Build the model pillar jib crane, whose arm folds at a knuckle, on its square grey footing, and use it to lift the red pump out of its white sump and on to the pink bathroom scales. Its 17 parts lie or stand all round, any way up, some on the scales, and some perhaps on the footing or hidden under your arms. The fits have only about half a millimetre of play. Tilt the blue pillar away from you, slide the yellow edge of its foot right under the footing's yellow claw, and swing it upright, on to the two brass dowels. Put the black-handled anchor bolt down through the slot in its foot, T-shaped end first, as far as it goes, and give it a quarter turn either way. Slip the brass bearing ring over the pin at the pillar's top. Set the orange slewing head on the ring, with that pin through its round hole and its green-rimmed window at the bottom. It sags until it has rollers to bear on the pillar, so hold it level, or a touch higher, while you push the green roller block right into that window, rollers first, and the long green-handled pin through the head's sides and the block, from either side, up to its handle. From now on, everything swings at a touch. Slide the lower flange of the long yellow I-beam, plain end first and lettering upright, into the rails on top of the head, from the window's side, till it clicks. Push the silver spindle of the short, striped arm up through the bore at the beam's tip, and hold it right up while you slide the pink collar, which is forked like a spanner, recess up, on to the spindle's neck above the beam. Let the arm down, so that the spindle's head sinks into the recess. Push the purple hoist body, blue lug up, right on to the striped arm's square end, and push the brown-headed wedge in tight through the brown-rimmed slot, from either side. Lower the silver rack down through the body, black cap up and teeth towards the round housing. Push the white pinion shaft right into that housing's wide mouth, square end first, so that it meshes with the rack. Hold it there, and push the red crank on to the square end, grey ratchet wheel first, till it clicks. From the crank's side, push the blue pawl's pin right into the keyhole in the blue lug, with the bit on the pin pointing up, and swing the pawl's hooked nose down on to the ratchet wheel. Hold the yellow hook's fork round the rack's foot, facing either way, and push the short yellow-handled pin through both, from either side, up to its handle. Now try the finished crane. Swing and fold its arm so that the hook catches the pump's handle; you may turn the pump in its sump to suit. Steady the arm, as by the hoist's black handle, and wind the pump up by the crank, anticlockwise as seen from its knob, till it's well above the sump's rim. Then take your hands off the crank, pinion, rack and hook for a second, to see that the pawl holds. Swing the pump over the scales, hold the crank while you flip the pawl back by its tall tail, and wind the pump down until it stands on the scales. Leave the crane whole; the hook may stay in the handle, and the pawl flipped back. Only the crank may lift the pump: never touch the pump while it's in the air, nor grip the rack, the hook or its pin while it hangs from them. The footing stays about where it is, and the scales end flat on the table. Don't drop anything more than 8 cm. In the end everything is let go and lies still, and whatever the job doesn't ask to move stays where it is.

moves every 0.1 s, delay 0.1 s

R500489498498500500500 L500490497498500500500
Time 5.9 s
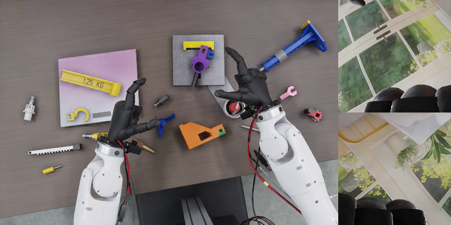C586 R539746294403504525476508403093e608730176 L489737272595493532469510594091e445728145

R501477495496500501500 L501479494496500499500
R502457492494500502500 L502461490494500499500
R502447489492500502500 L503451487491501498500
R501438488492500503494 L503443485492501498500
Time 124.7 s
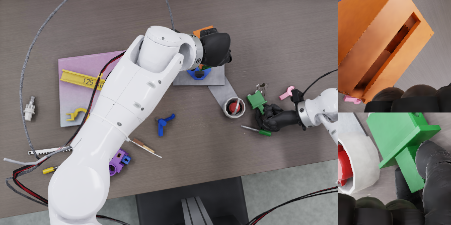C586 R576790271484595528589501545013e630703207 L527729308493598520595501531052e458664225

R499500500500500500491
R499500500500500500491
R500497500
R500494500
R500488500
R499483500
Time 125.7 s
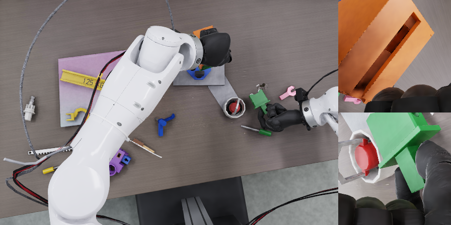C586 R576781271485595528589501545013e635698205 L527729308493598520595501531052e458664225

hold
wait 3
R493492501
R488485502501501501491
R477474505503503501491
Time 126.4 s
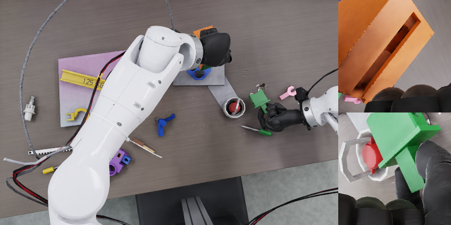C586 R575778271485595528590502544013e636697204 L527729308493598520595501531052e458664225

R471468505503504501491
R463465504502503502491
R461466505502504502491
R462471506503503502491
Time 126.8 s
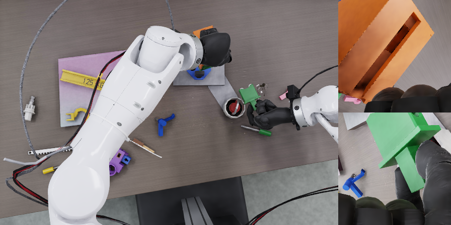C586 R563766273486594531592501538013e637695204 L527729308493598520595501531052e458664225

R464477505503502501491
R469482505502502501491
R467485505502502501491
R468489505502502501491
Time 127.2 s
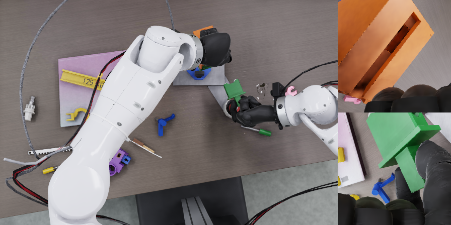C586 R550758275486593535594501534013e635696206 L527729308493598520595501531052e458664225

R470490504502502501491
R480493503
R485495506
R487498509501500501491
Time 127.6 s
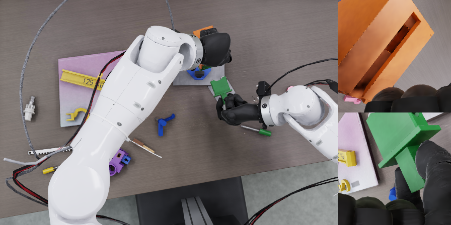C586 R540755277487592536595501532013e631699209 L527729308493598520595501531052e458664225

R489500509
R491502507501501499491
R494501506
R496500505
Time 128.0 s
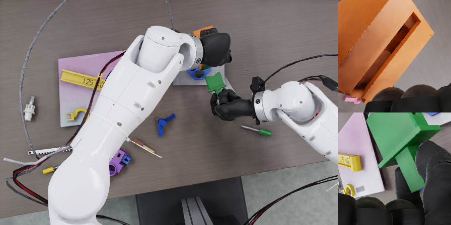C586 R536755280487592538595501531013e628701211 L527729308493598520595501531052e458664225

R498501506
R497501507
R497501507
R498500505
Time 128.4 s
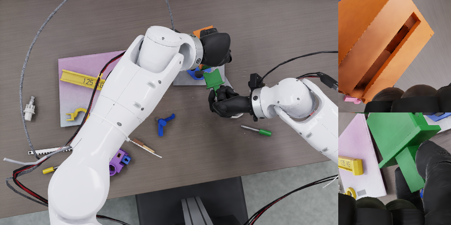C586 R535755283487592538595501530013e626702213 L527729308493598520595501531052e458664225

hold
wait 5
R500502500
R499503501
R499502502
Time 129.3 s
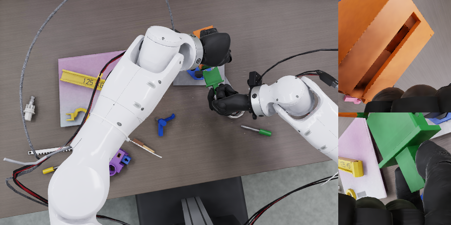C586 R535755284487592538595500530013e625702214 L527729308493598520595501531052e458664225

R499500502
R499500504
R498500504
R498500504
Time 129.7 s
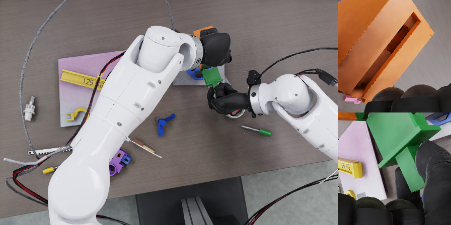C586 R534756285487592538595500531013e624702214 L527729308493598520595501531052e458664225

R499500504
R499501504
R499501505
R500500503
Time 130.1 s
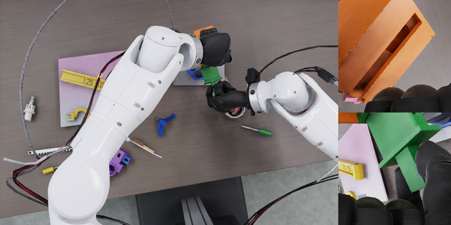C586 R533756286487592538595501531013e623702215 L527729308492598520595501531052e458664225

hold
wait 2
R501500498
R502500495
R502501495
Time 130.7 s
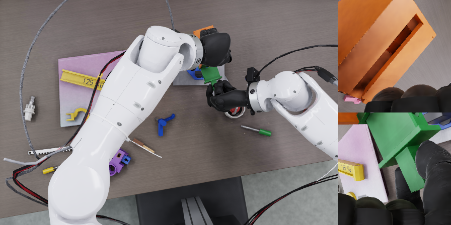C586 R534756286487592538595500531013e623702215 L527729308493598520595501531052e458664225

R501502496501501502491
R500502496503502503491
R500502495
R499501497
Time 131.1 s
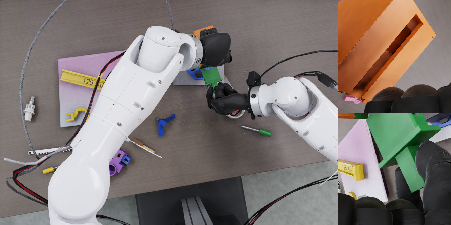C586 R534757284486590540595501530013e625703213 L527729308493598520595501531052e458664225

hold
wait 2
R500498503
R499497504501500501491
R499497504
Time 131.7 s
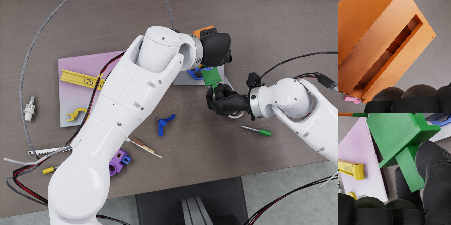C586 R534757284486590541596502529013e625703213 L527729308493598520595501531052e458664225

R499498503
R499499504
R498500504
R498500504
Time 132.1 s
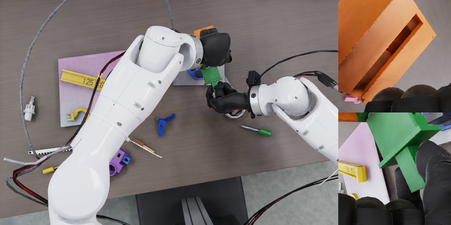C586 R533756286485590541596502529013e624703214 L527729308493598520595501531052e458664225

R499500504
R499500504
R499500505
R499500503
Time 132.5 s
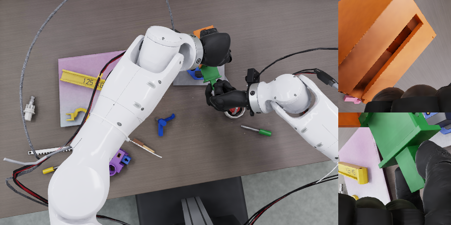C586 R533756287485590541596502529013e623703214 L527729308493598520595501531052e458664225

hold
hold
hold
R499500503
R498500506
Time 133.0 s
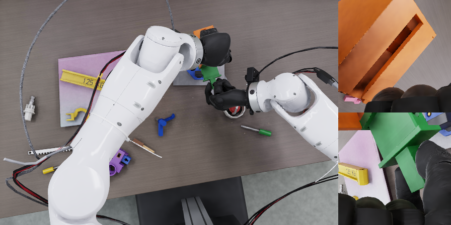C586 R533756288485590541596502529013e623703215 L527729308493598520595501531052e458664225

R499500504
R499500504
R498500506
R498500505
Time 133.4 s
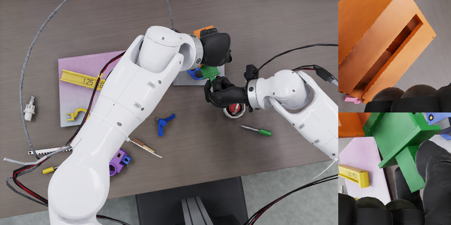C586 R532756290485590541596502529013e621703216 L527729308493598520595501531052e458664225

R498500505
R498500505
R499500503
hold
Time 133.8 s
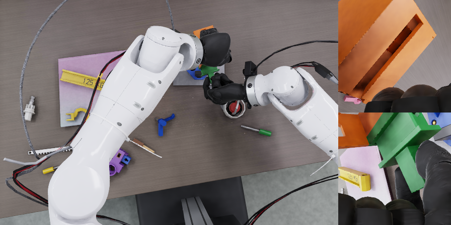C586 R531756292485590541596502529013e620703218 L527730308493598520595501531052e458664225

hold
hold
R500500500500501500514
R500500500500501500509
R500500500500500500505
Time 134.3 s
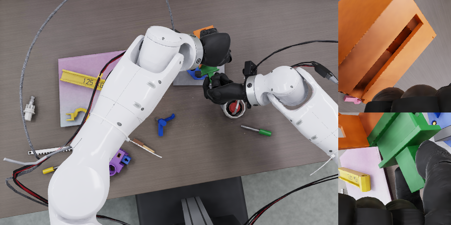C586 R531756292486590542596502529015e620703218 L527730308493598520595501531052e458664225

hold
hold
hold
R500500500500500501513
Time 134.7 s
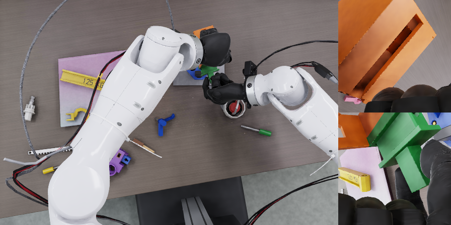C586 R531756292486590541596502529017e620703218 L527730308493598520595501531052e458664225

R500499501500500501513
R500499500500500500506
hold
hold
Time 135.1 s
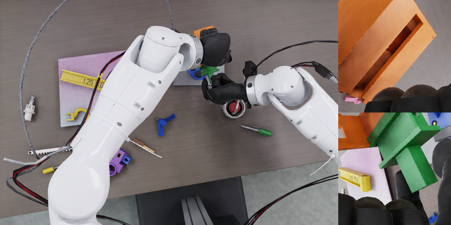C586 R531756292485590541596502529027e620703218 L527730308493598520595501531052e458664225

hold
hold
L500500501498500499490
L500500501497500498490
L499500502497499498490
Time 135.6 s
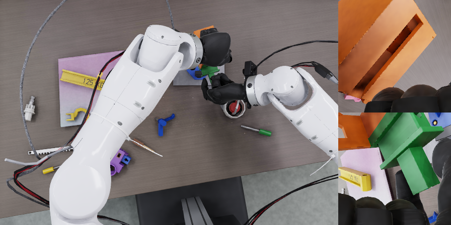C586 R531756292485590541596502529028e620703218 L527729308494598518595500530052e459664225

L499501501496500498490
L500500501497500499490
hold
hold
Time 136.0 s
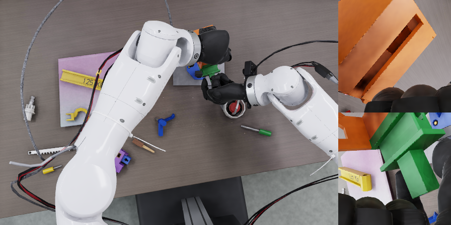C586 R531756292485590542596502529028e620703218 L527729308495599515595500531052e461665225

hold
hold
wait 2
R502492497
R503485493
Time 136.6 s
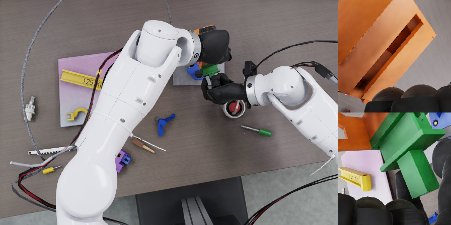C586 R531756292485590542596502529028e620703217 L527729308495599514595500531052e462665226

R503488485
R503496479
R502501481
R501505486499500500486
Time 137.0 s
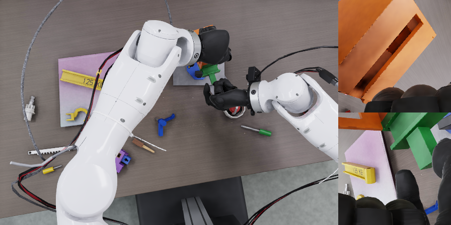C586 R532751287485589542596502529028e625702214 L527729308495599514595500531052e462665226

R500508489499500500486
R500510490499500500495
R500508491
R500508491
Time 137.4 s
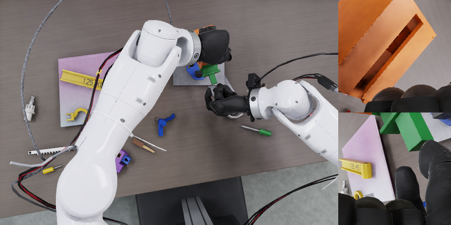C586 R533753283485589542596502529015e626702212 L527729308495599514595500531052e462665226

R500507493
R499507497499499500486
R497508499499499500486
R497507500
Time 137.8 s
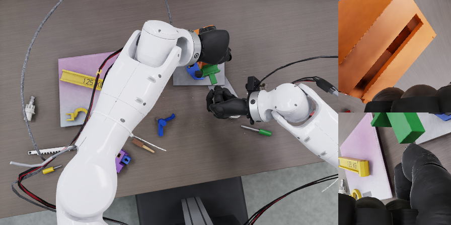C586 R532755282485589542596503529000e626703211 L527729308495599514595500531052e462665226

R498504499
R499502498
R499502498
R500502498
R500502498
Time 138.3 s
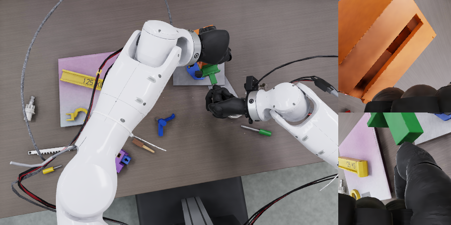C586 R532756282485590542596503529000e626704212 L527729308495599514595500531052e462665226

hold
hold
R499501502
R498502505500501500500
R497501506
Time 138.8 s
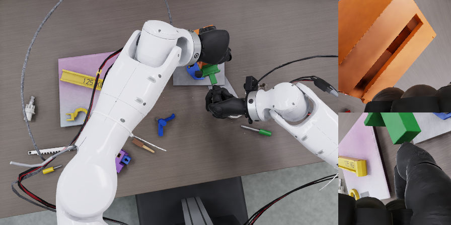C586 R532757282485590541596503529000e625704212 L527729308495599514595500531052e462665226

R498500506
R498500506
R498500506
R498499505
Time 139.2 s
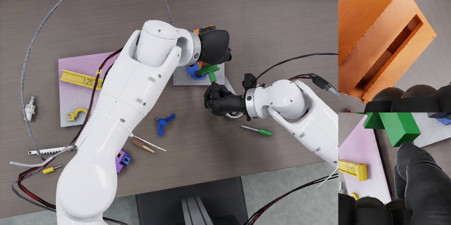C586 R531758284485590541596503529000e624704213 L527729308495599514595500531052e462665226

R498499505
R498500505
R498500505
R498499506
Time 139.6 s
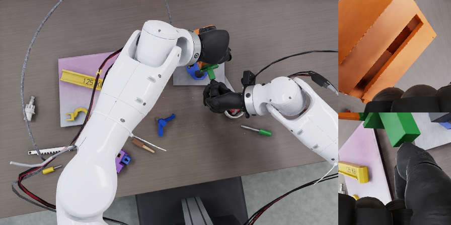C586 R530758286485590541596503529000e622704214 L527729308495599514595500531052e462665226

R498499506
R499499504
R500499502
R500498502
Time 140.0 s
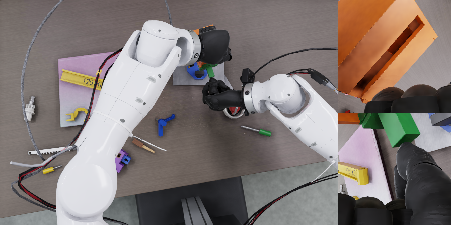C586 R530758287485590541596503529000e622704215 L527729308495599514595500531052e462665226

R500498502
R500498502
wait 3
R505497492
R511494482500501500500
R525482483496505503500
R537470490493508505500
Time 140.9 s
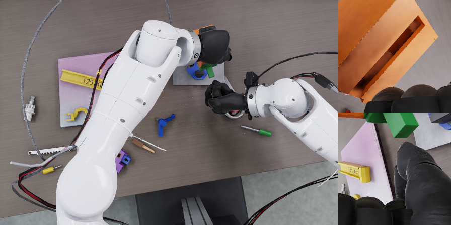C586 R533755284485590541596504527000e626703212 L527729308495599514595500531052e462665226

R545463498492511506514
R546464497491512507512
R547467495491513508522
R547469495490513508515
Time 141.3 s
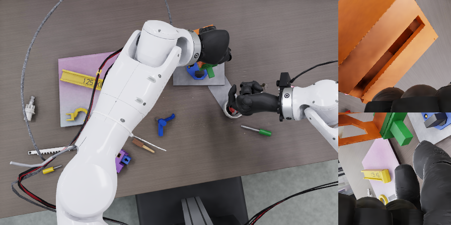C586 R550739283480592533598518510013e638694203 L527729308495599514595500531052e462665226

R545473494490513507519
R544475494490514507514
R540479492489514507519
R538482492489514507514
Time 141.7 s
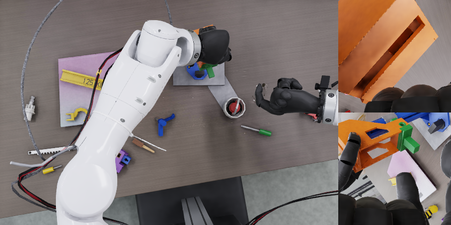C586 R567726281473593524594531487038e647680193 L527729308495599514595500531052e462665226

R535487491489514507506
R534490491489514507500
R531495489489513507500
R529498488488513507500
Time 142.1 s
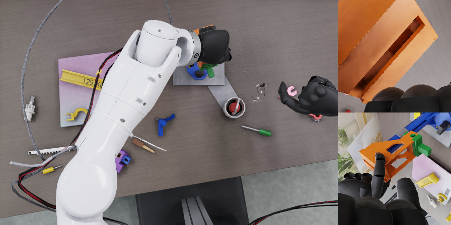C586 R580718279464592518584540463048e651660186 L527729308495599514595500531052e462665226

R526502487488513507500
R523503488488513508500
R519506488488513508500
R516508488489513508500
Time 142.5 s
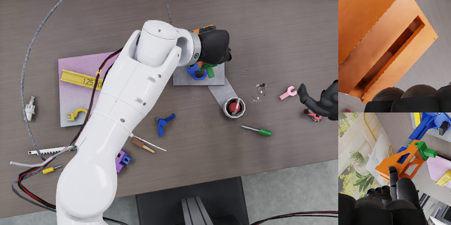C586 R590717276456589512569542442048e650646183 L527729308495599514595500531052e462665226

R513512487489514509500
R511514487488514509500
R508518486488513509500
R506520486489513509500
